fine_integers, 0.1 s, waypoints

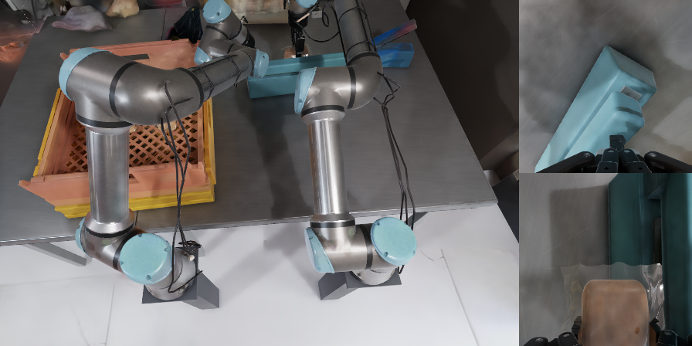R 822 -176 103, -20 -1 -98, -98 -7 20, 66. L 733 -20 151, 28 -42 -86, 83 56 0, 0. Camera -189 21 942, 48 -1 -88, -6 -100 -2
82169,-17579,10298,21813,-20412,-2103,6567,73250,-1982,15121,12421,23479,-3404,26

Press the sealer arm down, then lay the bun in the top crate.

82138,-17649,10261,21796,-20402,-2089,6560,73211,-2027,16329,12444,23556,-3394,47
